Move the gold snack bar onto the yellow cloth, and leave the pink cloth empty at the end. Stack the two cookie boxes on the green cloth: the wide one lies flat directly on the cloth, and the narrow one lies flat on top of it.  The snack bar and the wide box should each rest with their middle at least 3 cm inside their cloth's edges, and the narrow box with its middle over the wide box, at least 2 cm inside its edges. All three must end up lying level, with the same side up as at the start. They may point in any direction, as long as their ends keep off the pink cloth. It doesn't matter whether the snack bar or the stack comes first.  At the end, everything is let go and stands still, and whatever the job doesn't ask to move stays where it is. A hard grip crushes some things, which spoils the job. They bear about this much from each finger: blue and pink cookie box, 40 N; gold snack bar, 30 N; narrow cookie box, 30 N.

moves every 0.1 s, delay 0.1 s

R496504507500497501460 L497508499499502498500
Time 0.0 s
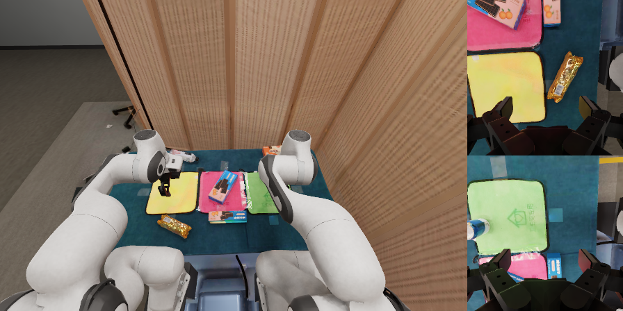C551 R553692361500600501495501400085e550608242 L428695362501600497498497400085e424609246

R491509513499494502460 L495515497499504496500
R484515524498490503463 L490528495498507492500
R478521532497487504473 L488539493498509489500
R474525539497485505483 L487545491498510487500
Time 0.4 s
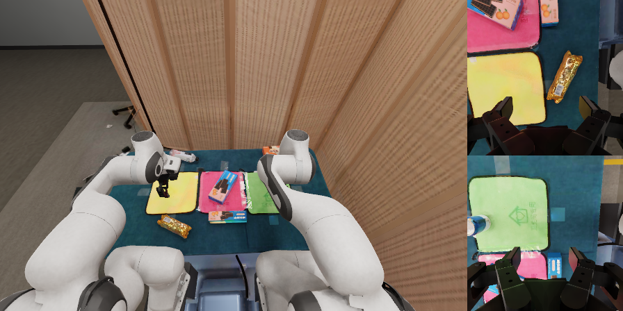C551 R551693363500600501501501400057e550607245 L426698362504600496494496400085e423608247

R473527541496484506493 L489547490497510486500
R474528542496484506500 L491547490497510486500
R475527542496484506500 L492546491498511486500
R475527543496484506500 L493546492498511487500
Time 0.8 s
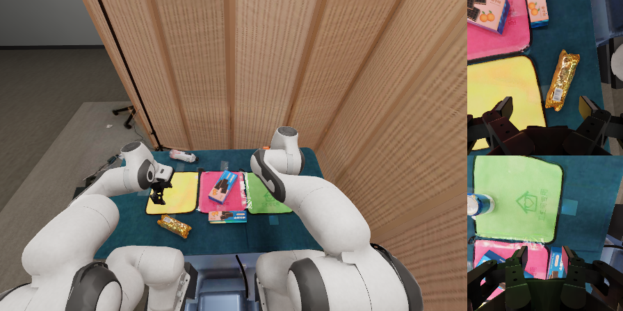C551 R544700373496600498516499401044e552603259 L421711359515599492484495401085e420607251

R475526543496484506500 L493546492498511487500
R475526543496484506500 L493545492498511487500
R475527543496484507500 L492545493497511486500
R475527543496484507500 L490545493497511486500
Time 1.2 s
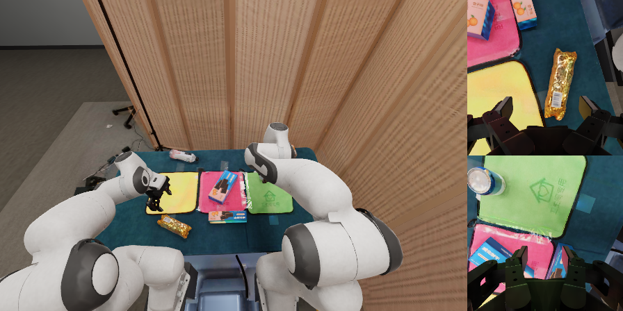C551 R536707383493600494531497405044e551601275 L417723356527596488473496404085e417604260

R475528544496484506500 L488545493497511487500
R475528544497484506500 L484544493497511488500
R475528544497484506500 L481542493497511488500
R475528544497484506500 L480535494497510490500
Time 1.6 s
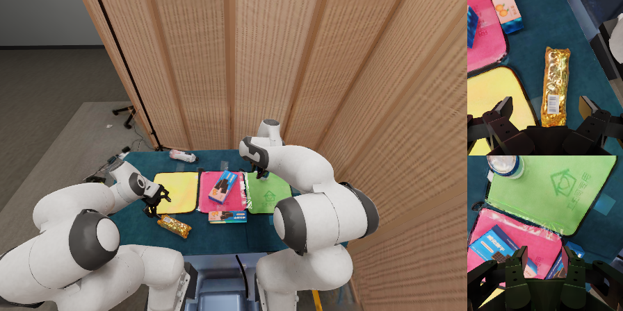C551 R529713393489599489546495411044e549602291 L413735352538591483463498407085e414602273

R475528543497484506500 L478529495498509492500
R474528543497484506500 L485519499498506495500
R473528542496484506500 L493510501499504497500
R472527541496484506500 L499504503499502498500
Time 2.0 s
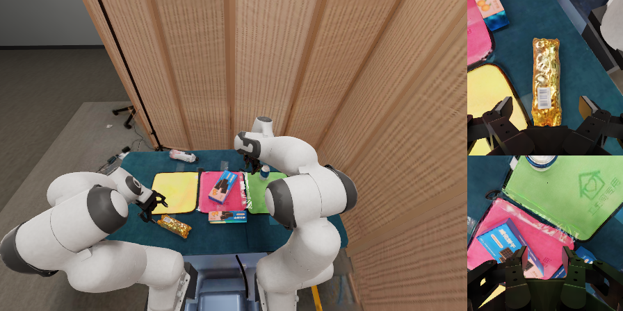C551 R523720404487598486559496419044e546606306 L407743349543588479456500410085e414601286

R472527540495484506500 L503501503
R472527539495484506500 L504500502
R472527539494483506500 L504500501
R472527539494483506500 L503500500
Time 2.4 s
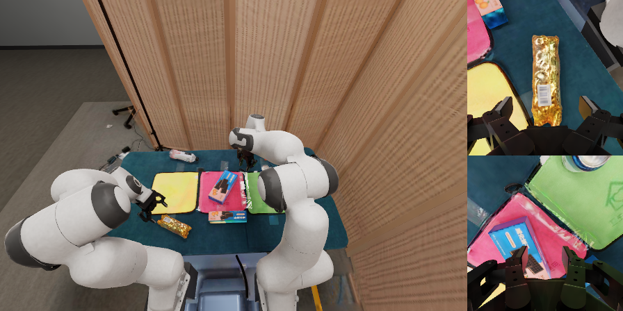C551 R515727414485597481571497430044e543613320 L407744350543588478455500410085e414602289

R473526538495484506500 L502500500
R480521530496488504500
R483519526496489504500
R486516523496490503500
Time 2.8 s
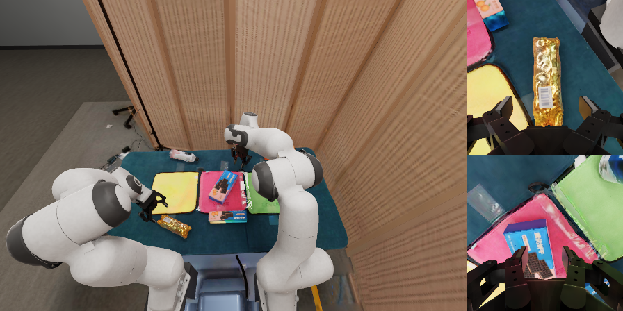C551 R508734423484596477580498440044e541622331 L407744350544587478455500411085e414602290

R487514521496491503500
R488513519497492503500
R492511514497493502500
R494510511497494501500
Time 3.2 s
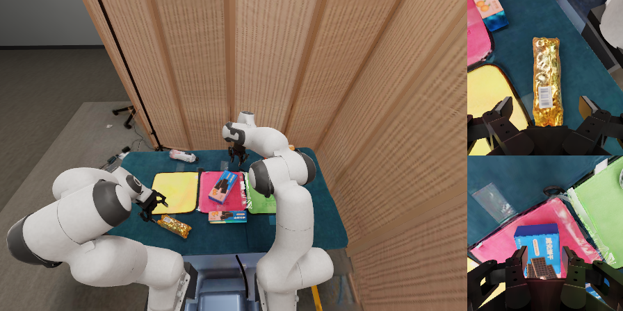C551 R504737429483595474584500446044e539629338 L407744350544587478455500411085e414602290

R495508509497494501500
R495508509498494501500
R495508509498494501500
R495509508498494500500
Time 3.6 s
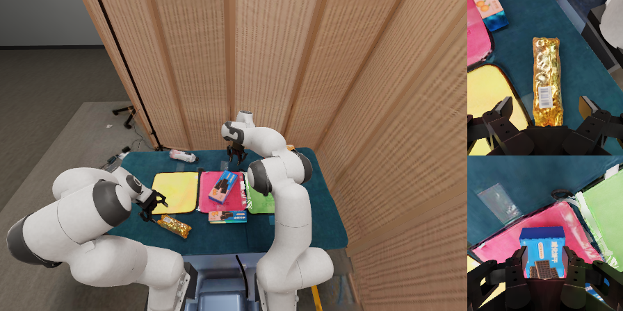C551 R502739431483595472586500449044e539633341 L407744350544587478455500411085e414602290

R496509508498495500500
R497507506498496500500
R499506503498496500500
R500504501498497500500
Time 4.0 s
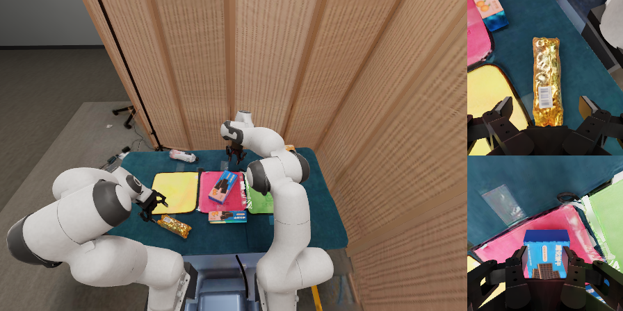C551 R501740433483594472587501451044e538636343 L407744350544587478455500411085e414602290

R500503500498497500500
R500503500498497499500
R500503500498497499500
R500503500
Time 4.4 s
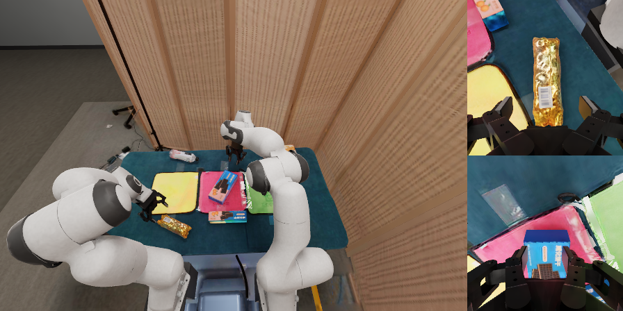C551 R501740433484594471588500452044e538636343 L407744350544587478455500411085e414602290

R500503500
R500502500
hold
hold
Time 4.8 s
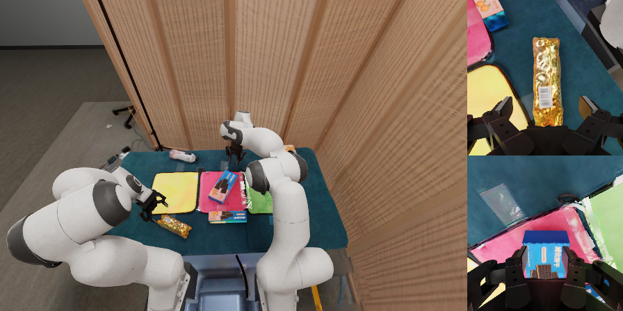C551 R501741433485594469589499454044e538638344 L407744350544587478455500411085e414602290

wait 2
L503506497
L507512494500499500500
L512522490500498500500
L516532487
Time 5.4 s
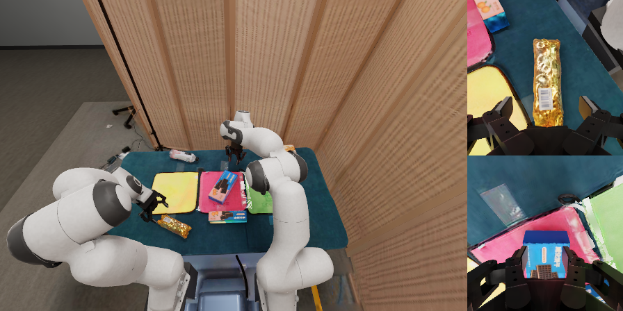C551 R501741434485594469589499454044e538638344 L408745349546586478456500410085e415602291

L517537487
L515537487
L511532490
L508528492500501503500
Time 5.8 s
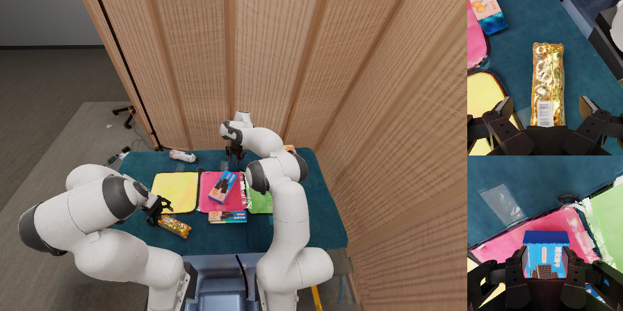C551 R501741434485594469589499454044e538638344 L414752346548585479458501409085e416602296

L506523494500501503500
L504520495501501503500
L503517496501501503500
L502516496501501503500
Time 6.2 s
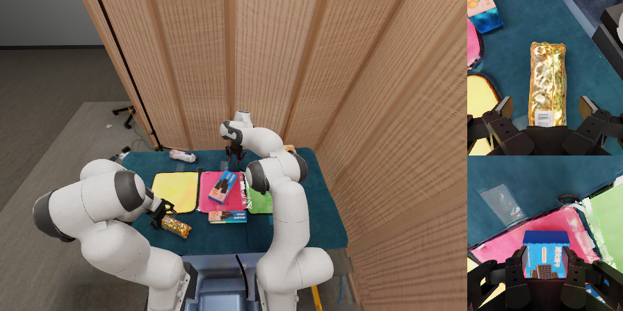C551 R501741434485594469589499454044e538638344 L417757344548585479458501409085e418603302

L502515496501501503500
L502515495500501503500
L502514495500502503500
L501512496500502503500
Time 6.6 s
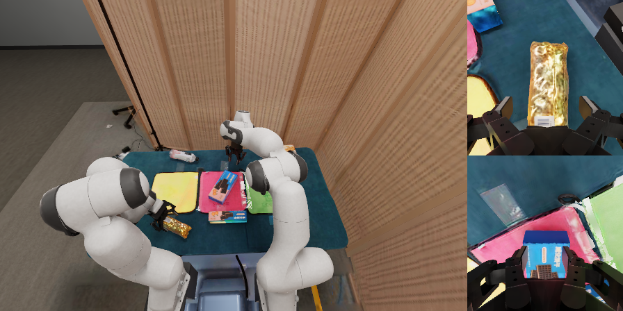C551 R501741434485594469589499454044e538638344 L419760344548585479459501409085e420604305

L499510497501502503500
L498508498501501503500
L497507498501501503500
L497506498501501503500
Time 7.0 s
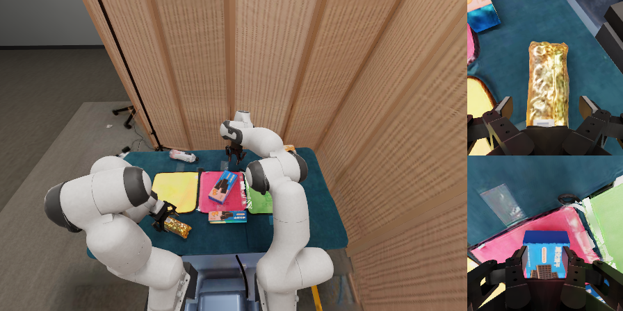C551 R501741434485594469589499454044e538638344 L419761343548585479458501409085e420605307

L498506498500501503500
L499505498
L499504498
L500502499
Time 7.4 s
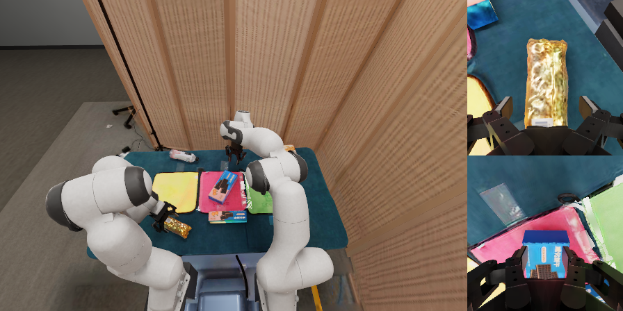C551 R501741433485594469589499454044e538638344 L419762343546586479458500409085e421605308

hold
hold
hold
hold
L500499501500500500469
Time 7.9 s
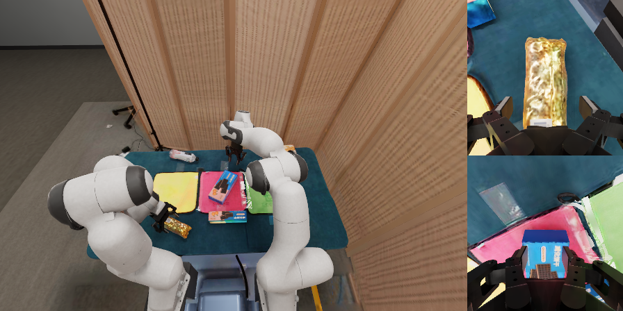C551 R501741433485594469589499454044e538638344 L419763343545587478457500410085e421605308

L500499501500500500469
L500499501500500500472
L500499501500500500481
L500499501500500500490
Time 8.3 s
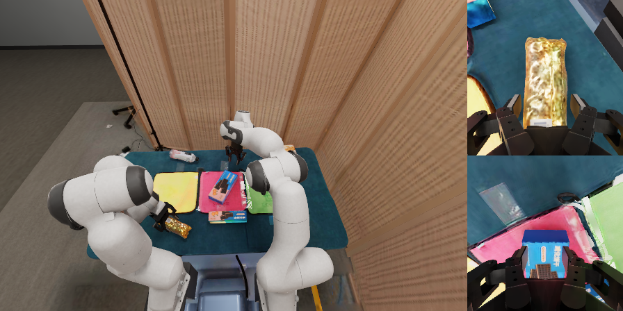C551 R501741433485594469589499454044e538638344 L419763343545587479457500410059e421605308

hold
hold
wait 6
L500492500
L500485500
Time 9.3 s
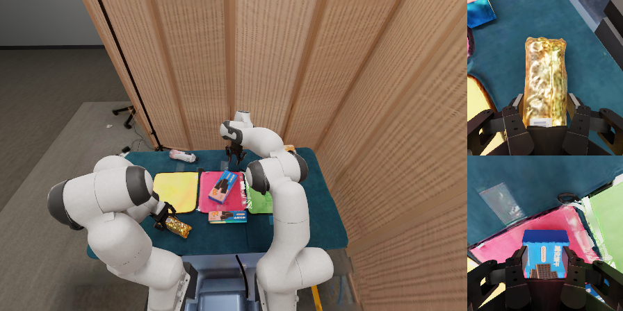C551 R501741433485594469589499454044e538638344 L419763343545587479457500410054e421605307

L500472503
L501460505
L502458506501498498500
L502460507502498497500
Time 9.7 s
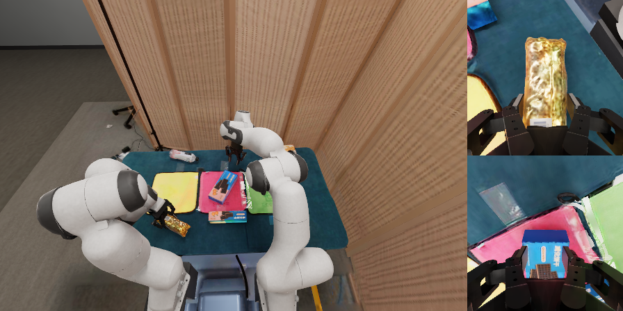C551 R501741433485594469589499454044e538638344 L418757345542588477455498411054e419603301

L502471503501497497500
L501482498500498497500
L500491494
L499495492
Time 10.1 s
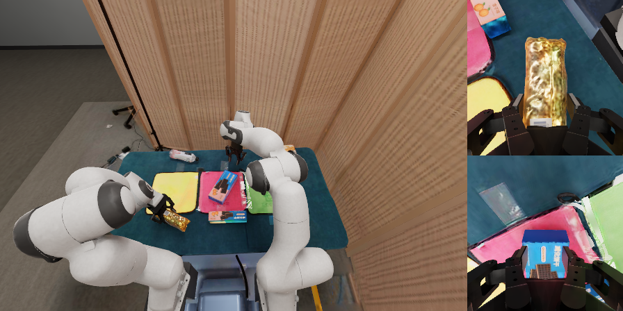C551 R501741433485594469589499454044e538638344 L418750348544588480457501410054e416602291

L499496492
L498496493
L498496495
L499496498
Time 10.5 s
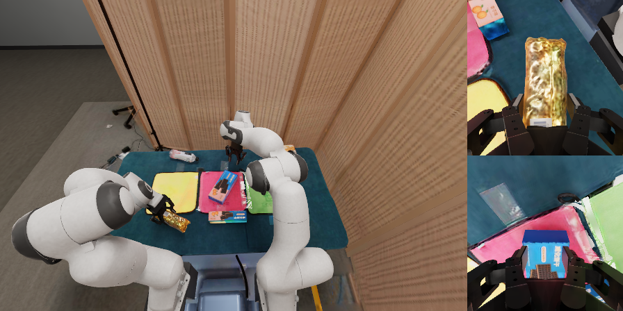C551 R501741433485594469589499454044e538638344 L418750346544587478457500410054e416602290

L500497499
hold
hold
hold
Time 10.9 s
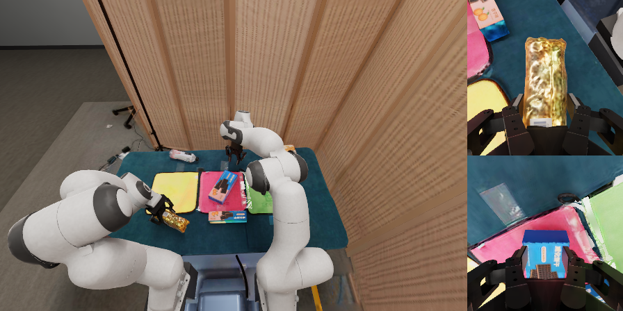C551 R501741433485594469589499454044e538638344 L418749346545587479457500410054e415601289

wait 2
L499500509
L497499517
L495497530
L494497541
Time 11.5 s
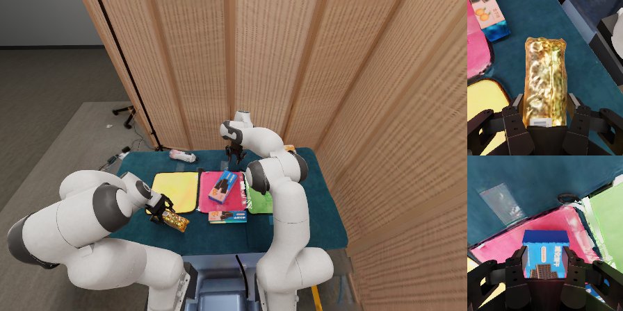C551 R501741433485594469589499454044e538638344 L418748347545587479457501410054e415601289

L494498548
L494500551
L494503552
L495504552
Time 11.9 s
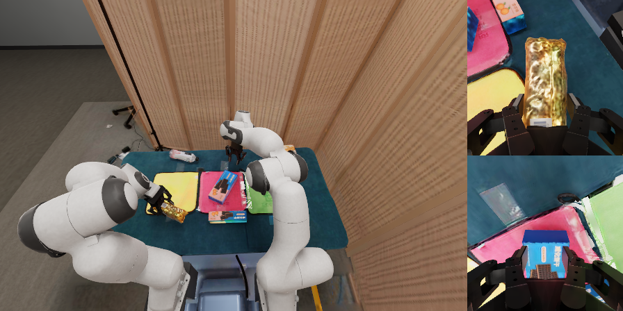C551 R501741433485594469589499454044e538638344 L415745358546587481459501409054e417602295

L495505552
L495506553
L495508553
L495510554
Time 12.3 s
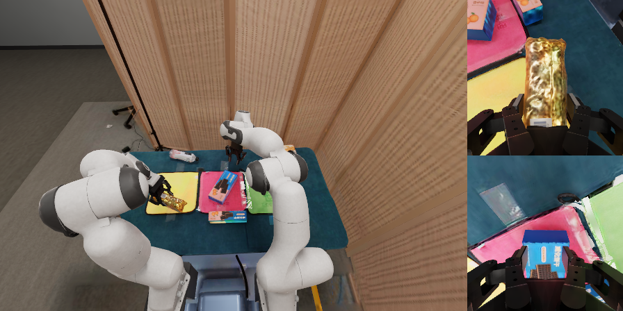C551 R501741433485594469589499454044e538638344 L412743371545587480460500409054e420604306

L495514553
L495517553500503499500
L495525551500503498500
L495530547500503498500
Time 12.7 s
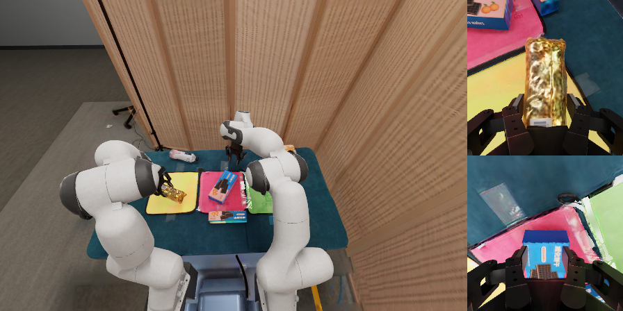C551 R501741433485594469589499454044e538638344 L409743385544587480459499409054e422608317

L497529535500503498500
L499533527500502498500
L501533522501502497500
L503532519501502497500
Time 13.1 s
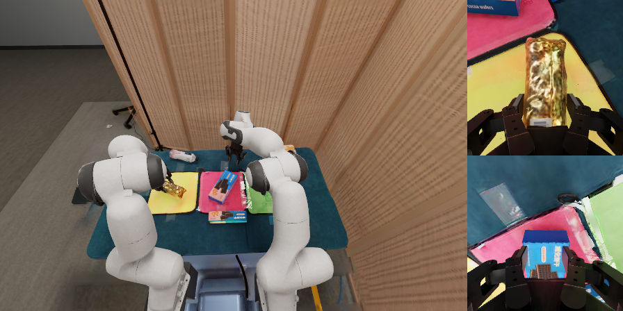C551 R501741433485594469589499454044e538638344 L407748393543588479459498409054e424614327

L503528516501502497500
L503526514501502497500
L503525512502502497500
L504524510502502497500
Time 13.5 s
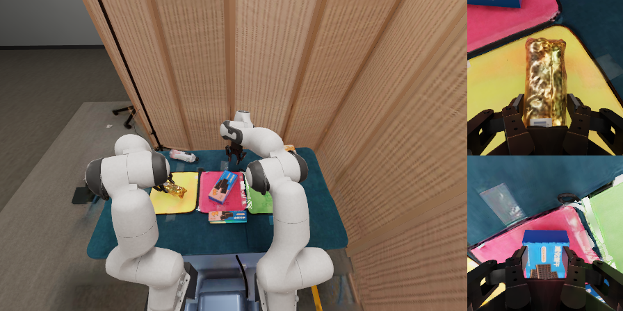C551 R501741433485594469589499454044e538638344 L407754395544587478459497409054e424618332

L504521509502502498500
L504521509502502498500
L504521510503502498500
L503522510503502498500
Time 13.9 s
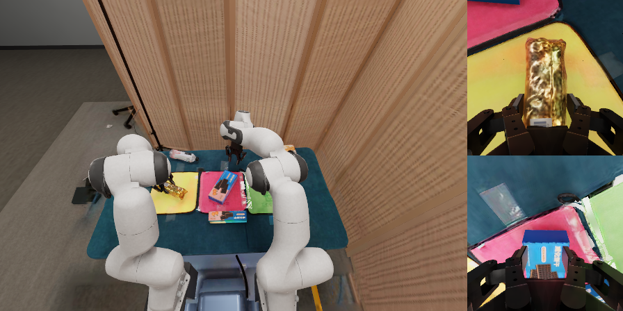C551 R501741433485594469589499454044e538638344 L407756395544587477459497409054e424619334

L503522509503502498500
L502520509503502499500
L503517510503502499500
L503515510503502499500
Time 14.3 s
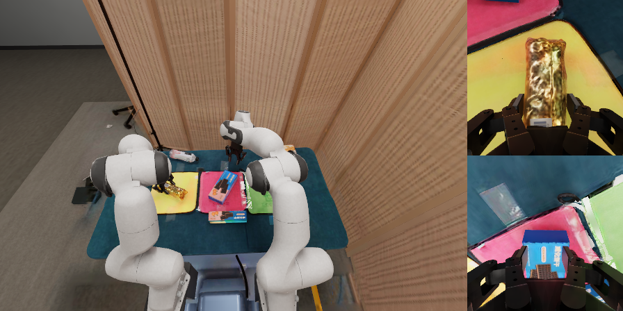C551 R501741433485594469589499454044e538638344 L407758395545586477459497409054e424621335

L503514510504501499500
L503514509504501499500
L502513507
L501510504
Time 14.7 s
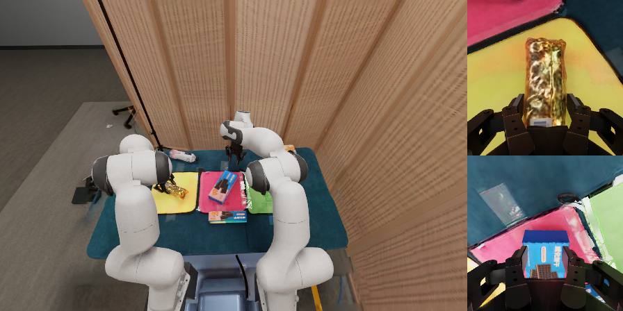C551 R501741433485594469589499454044e538638344 L407760397545587479458499409054e424621336

L500505503
L500501502
hold
hold
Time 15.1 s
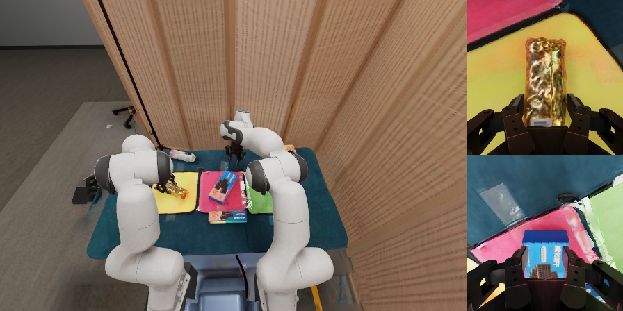C551 R501741433485594469589499454044e538638344 L407762398545587479457500410054e424623338

hold
hold
L500499499499500500524
L500499499499500500524
L500499499499500500521
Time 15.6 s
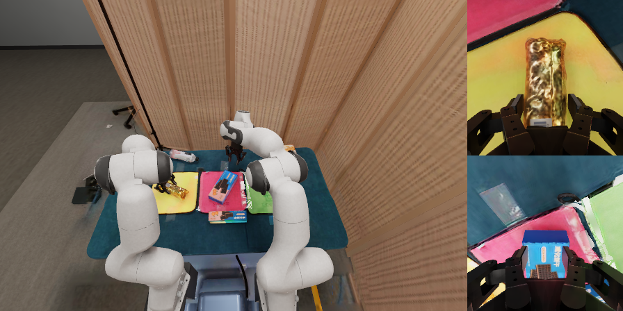C551 R501741433485594469589499454044e538638344 L407762398545587479457501409061e424623338

L500500499499500500513
hold
hold
hold
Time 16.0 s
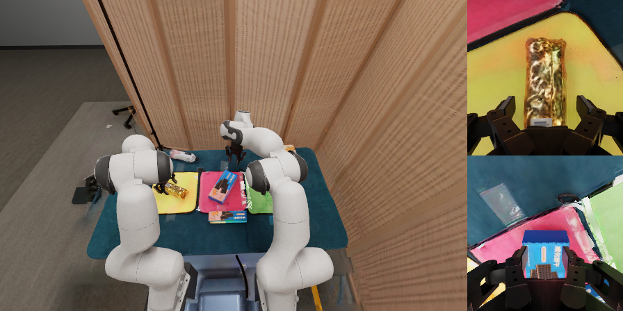C551 R501741433485594469589499454044e538638344 L407762398545587479457500409078e424623338

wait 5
L500489499
L500480499
L501462498500499501500
L503446497500497501500
L507439494500489502500
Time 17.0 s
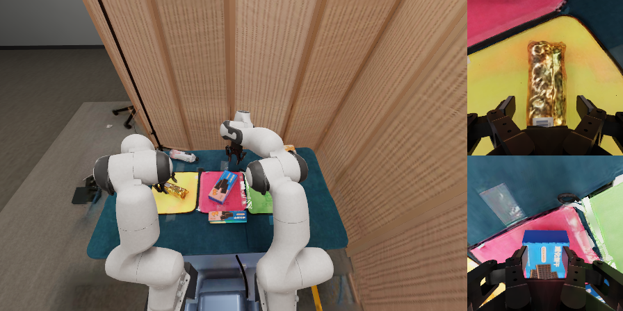C551 R501741433485594469589499454044e538638344 L407758398545587478457500410078e424621336

L512439490499482504500
L522447482499477505500
L530456476499475506500
L538467472499474507500
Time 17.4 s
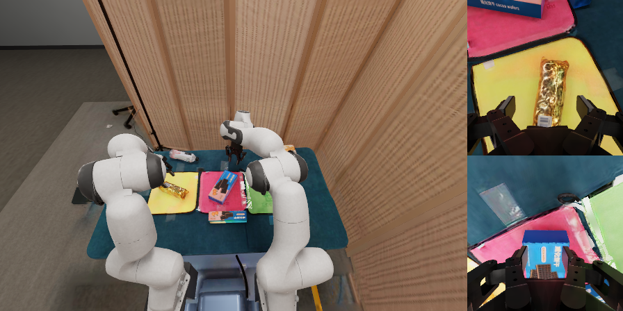C551 R501741433485594469589499454044e538638344 L409742400546588485473497404078e423613325

L542476470500473507500
L544482468500473507500
L545486467500472507500
L545489467500472506500
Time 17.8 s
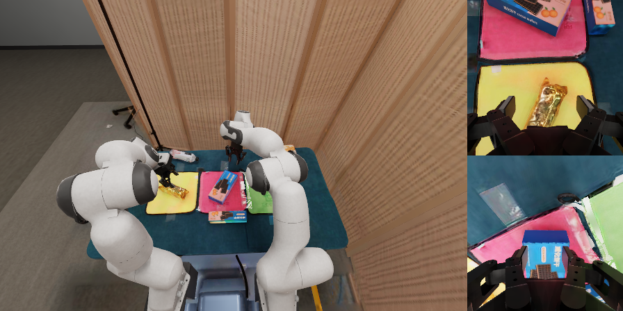C551 R501741433485594469589499454044e538638344 L420735395542590494500493400078e423605309

L546491468501472506500
L545493469501473506500
L544495469501473506500
L543496469501473506500
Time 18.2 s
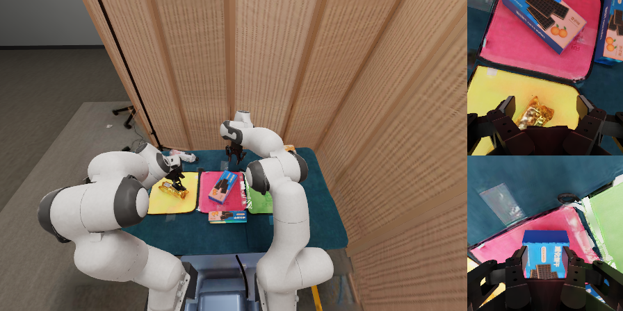C551 R501741433485594469589499454044e538638344 L434734389537593503528491404078e423602296

L542498470501473507500
L541500470501473507500
L541502471501473506500
L540505472501472506500
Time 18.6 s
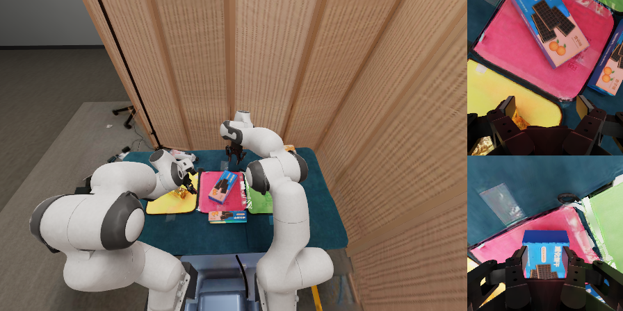C551 R501741433485594469589499454044e538638344 L447734383528595509554492416078e424601289

L536507474502473506500
L525505480502480505500
L518506483502483504500
L512507486502484503500
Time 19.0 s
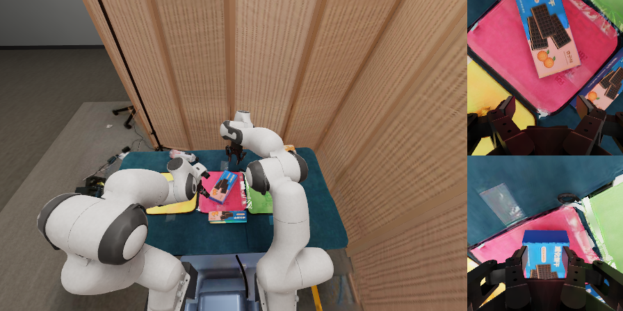C551 R501741433485594469589499454044e538638344 L460736378520597514572495431078e427601286

L510508488502485503500
L509508489502487503500
L505507492502491503500
L503507494502493503500
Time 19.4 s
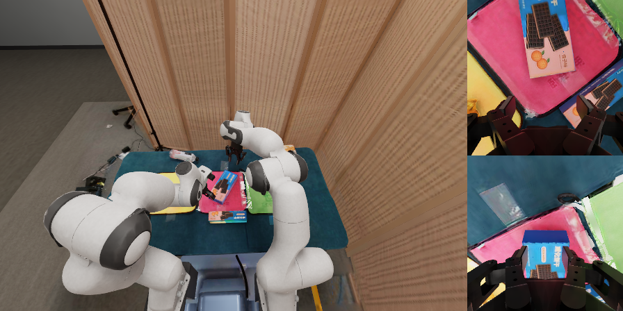C551 R501741433485594469589499454044e538638344 L465738375515598515581496442078e430601285

L502506495502493502500
L502506495502493502500
L503507495502493502500
L504507494502494502500
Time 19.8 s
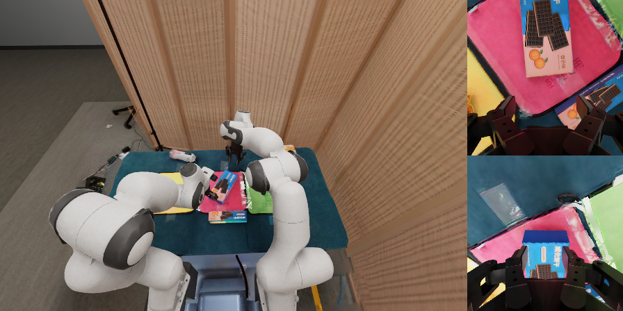C551 R501741433485594469589499454044e538638344 L467739374512598516585498447078e431601286

L504507494502494502500
L502505496503496501500
L500504497503497501500
L498502498503498500500
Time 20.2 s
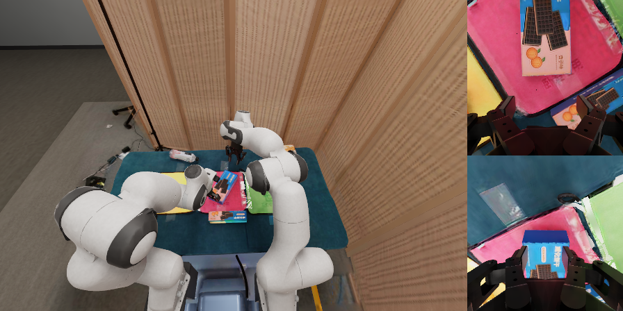C551 R501741433485594469589499454044e538638344 L469741373510598516587499452078e433601287

L497502498
L496501498
L496501498
L497501497
